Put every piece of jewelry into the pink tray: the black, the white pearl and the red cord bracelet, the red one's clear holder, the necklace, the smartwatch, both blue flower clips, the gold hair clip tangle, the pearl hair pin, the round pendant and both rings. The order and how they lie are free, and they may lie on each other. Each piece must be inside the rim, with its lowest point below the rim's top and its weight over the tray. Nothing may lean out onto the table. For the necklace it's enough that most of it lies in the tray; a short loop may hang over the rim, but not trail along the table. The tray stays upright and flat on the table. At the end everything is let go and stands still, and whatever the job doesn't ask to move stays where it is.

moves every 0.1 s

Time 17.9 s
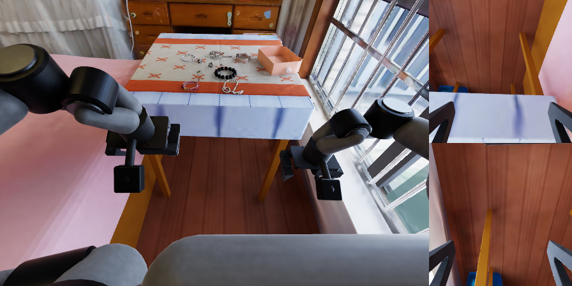C547 R559615321497600501400497502089e620558260 L466585319500596529400500499089e409550244

R500486504 L486497501500496500500 B500500502
R500471508 L471494503499492500500
R502463511e502464513 L463492504499490500500
R503465511500500498500e501462513 L464494503499491499500
R503464511 L465496501498491499500
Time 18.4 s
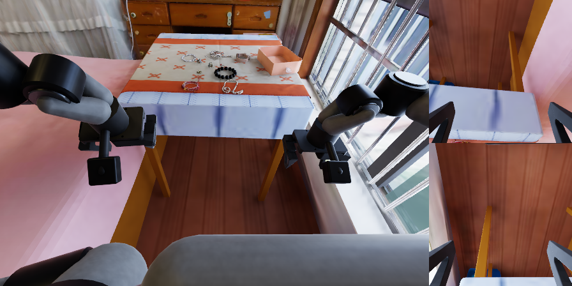C547 R558602324496600500400496501089e621547264 L453581320496595530401499488089e409553239

R502462513501500498500 L464496502498490499500
R502465511 L465496502498491499500
R500465510e495463509 L464497501498491499500
R499463509e495459509 L464495501498490500500
R500456513501498500500 L464491501498490499500
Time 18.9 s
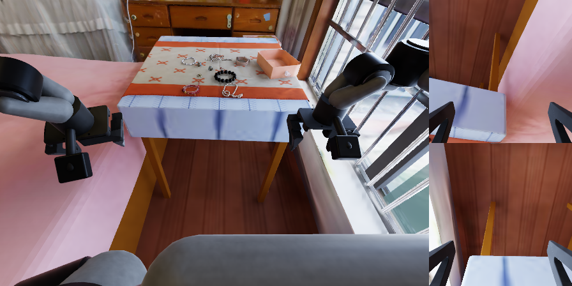C547 R560588334499600500400499502089e620536273 L436582326494596526404502472089e411556240

R500457513 L466491502498491500500
R498465508e494465509 L469490502499493501500
R498476504e495468505 L478495501499494500500
R499475508502499499500 L481498500498495500500
R498479506 L482499500497495501500
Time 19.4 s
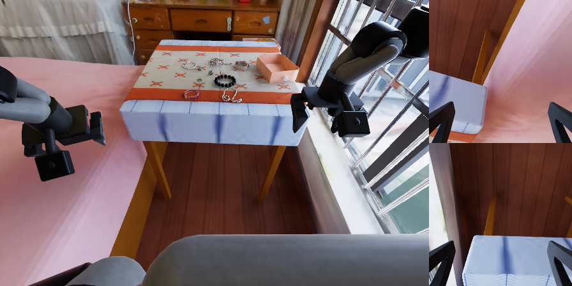C548 R561580333500600502400500500089e619530272 L426585321491596525407502462089e413557232

R497482503 L481497500498495501500
R499486502e495478503 L485497500499496500500
R499488503e494478502 L486500499498496500500
R499488504 L488502499498497501500
R498488505 L491501499
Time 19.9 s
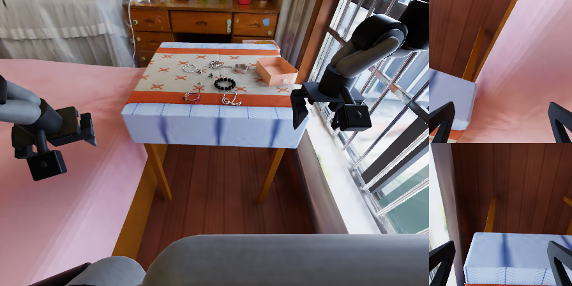C546 R560578338500600500400500499089e616525276 L418585324490597524409501458089e411557235

R498492502 L492501499499498500500
R498494501e494483501 L492502499499497500500
R499494501e493480500 L492502499498497500500
R499491504 L492502499498498500500
R498491504 L493502499
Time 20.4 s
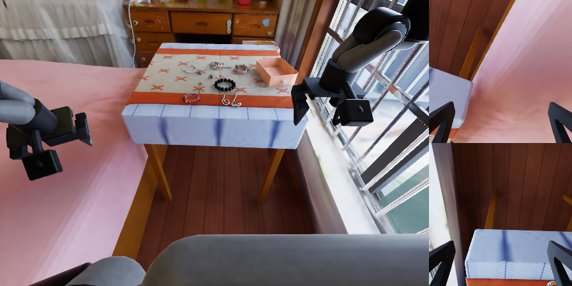C546 R558575337500600501400500500089e613521273 L415585323490597524410502456089e410557234

R498497501 L496502499
Re496493501 L498503499
Re496493501 L498503499
L498503499
R498498501 L498503500
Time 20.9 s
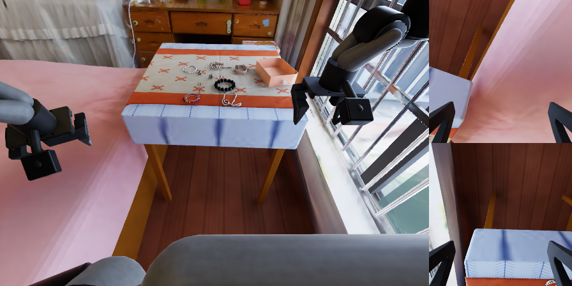C546 R558575337500600500400500500089e612519273 L414586323490597523410501456089e410557234

L498502500
hold
hold
hold
hold
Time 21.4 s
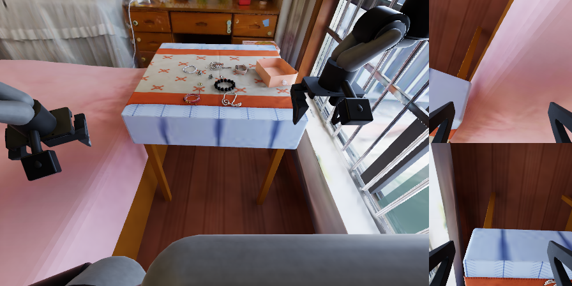C546 R558575337500600500400500499089e612519274 L414586323490597523410501456089e409557235

hold
B505501499
B510502499
B515503499
B518504499
B519505499
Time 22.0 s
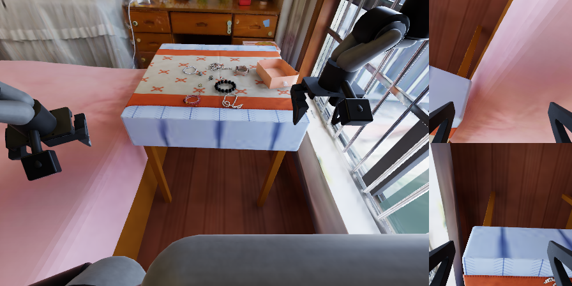C547 R558576336500600500400500500089e611520273 L413587324490597523410501456089e409558235

B519505500
B518505500
B518505500
B518505499
B519505499
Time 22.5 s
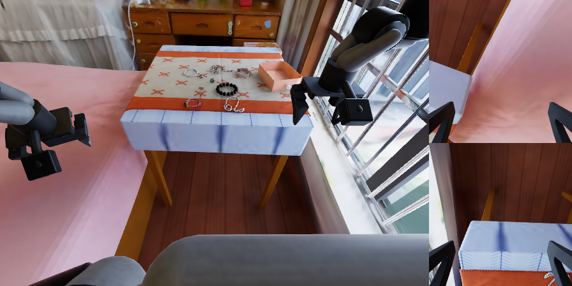C547 R557577331500600500400500501089e611521268 L413588320490597523410501457089e408559231

B519505499
B519505499
B519505499
B519505499
B519505499
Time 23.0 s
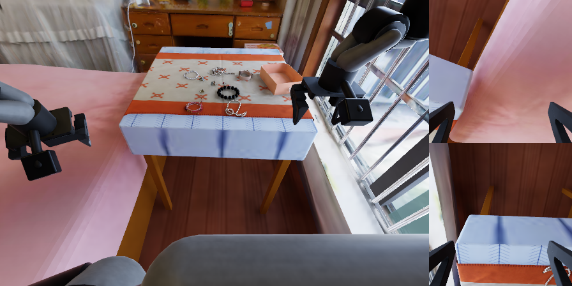C546 R557575338500600500400500500089e611518275 L413585325490597523410501456089e408556237

B519505499
B519505499
B519505499
B518505499
B518505499
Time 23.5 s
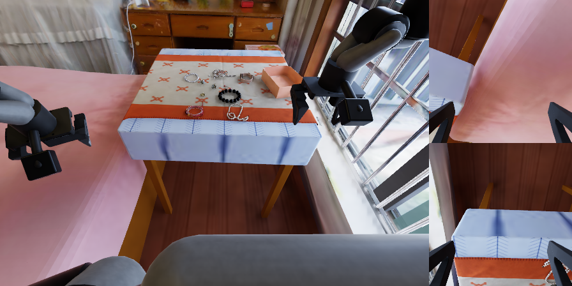C547 R560576337500600500400500500089e613519273 L415586325490597523410501457089e410557236

B518505499
B519505499
B519505499
B519505499
B519505499
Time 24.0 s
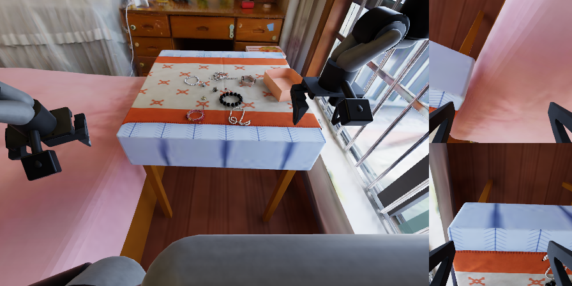C547 R558577334500600500400500499089e612521271 L414588320490597523410501456089e410559232

B519505499
B519505499
B519505499
B519505499
B519505499
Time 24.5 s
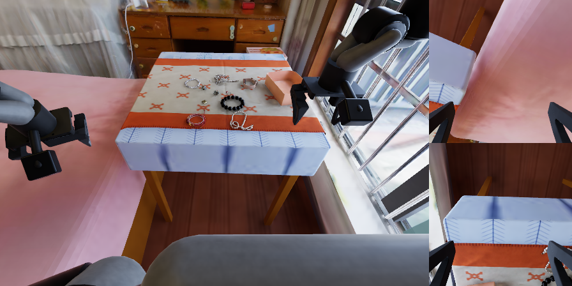C547 R558574335500600500400500501089e611517271 L414585324490597523409501457089e408555235

B519505499
B518505499
B518505499
B518505499
B519505499
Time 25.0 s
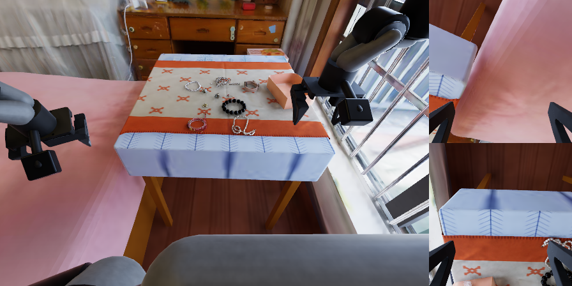C546 R559572337500600500400500500089e613516274 L415583325490597523410501456089e410554236

B519505499
B519505499
B519505499
B519505499
B519505499
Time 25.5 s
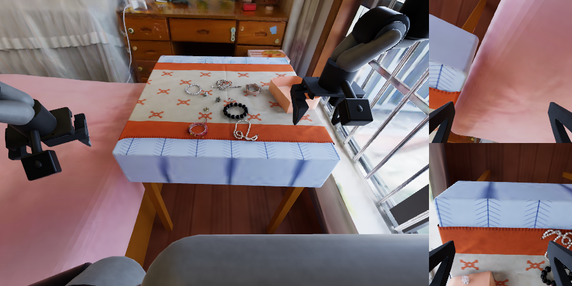C546 R559576335500600500400500500089e613520272 L415587323490597523410501456089e410558234

B519505499
B519505499
B519505499
B518505499
B518505499
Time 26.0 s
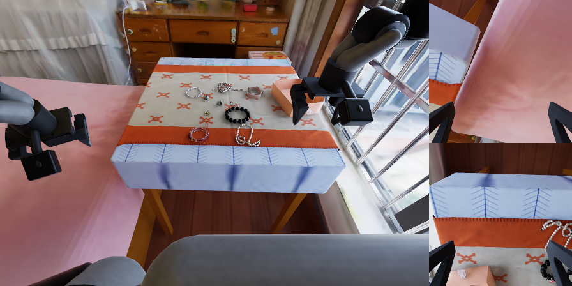C547 R558575339500600500400500499089e613519276 L414586325489597523411501455089e411557236

B518504499
B519504499
B519504499
B519505499
B519505498
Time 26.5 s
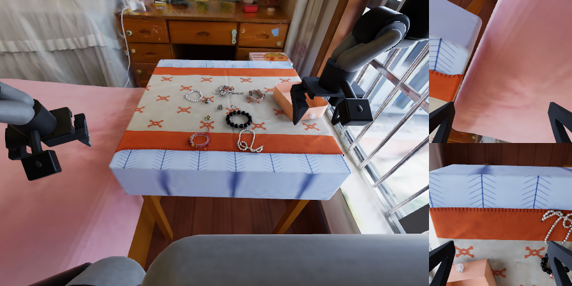C546 R559573336500600500400500500089e613516272 L415583323490597523410501456089e410554234

B519505498
B519505499
B519505499
B519505499
B519505499
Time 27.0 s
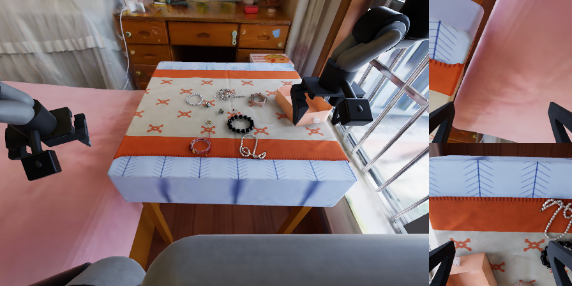C547 R557574336500600500400500501089e610518272 L413585325490597523410501457089e407556236

B519505499
B518505499
B518505499
B518505499
B519505499
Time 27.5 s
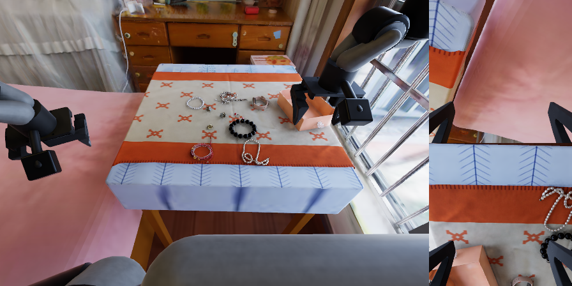C547 R560575337500600500400500500089e614519273 L416586324490597523410501456089e411557235

B519505499
B519505499
B519505499
B519505499
B519505499
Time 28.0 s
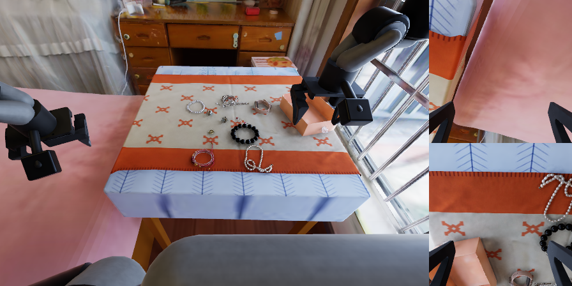C547 R563577337500600500400500500089e617521274 L418588324490597523410501456089e414559236

B519505499
B519505499
B519505499
B519505499
B518505499
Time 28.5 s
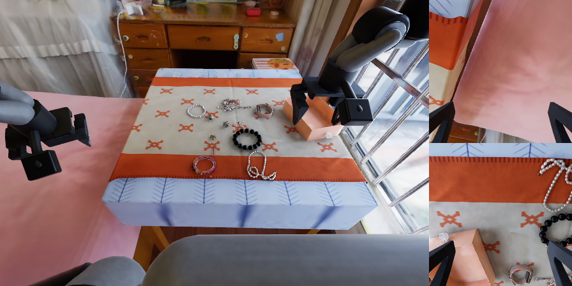C547 R558575337500600500400500500089e612519274 L414586325490597523410501456089e409557237

B518505499
B518505499
B519505499
B519505499
B519505499
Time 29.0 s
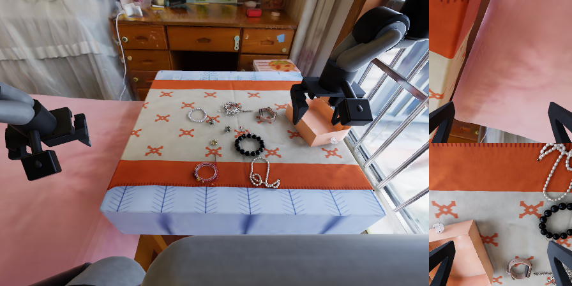C547 R557574336500600500400500500089e611517273 L413585324490597523410501456089e408555235

B519504499
B519503499
B519502500
B519501500
B519501500
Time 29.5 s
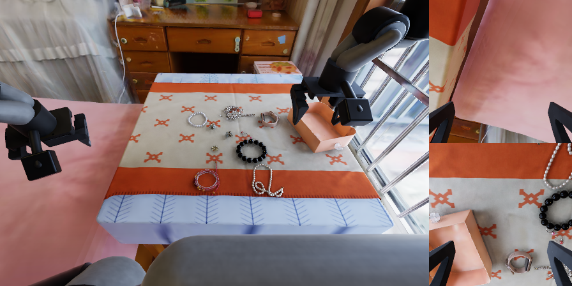C546 R561576338500600500400500499089e616520275 L417587324490597523411501455089e413558235

B519500500
B520500500
B520500500
B520500500
B519500500
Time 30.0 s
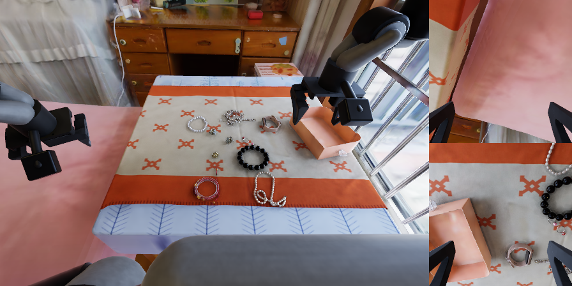C547 R557579337500600500400500500089e611523274 L413590326490597523410501457089e408561237

B519500500
B519499500
B519499500
B520499500
B520499500
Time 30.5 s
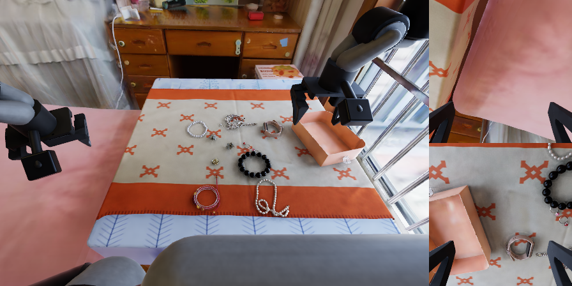C547 R561575337500600500400500501089e614518273 L416585326490597523410501457089e411556237

B520499500
B519499500
B519500500
B519500500
B519500500
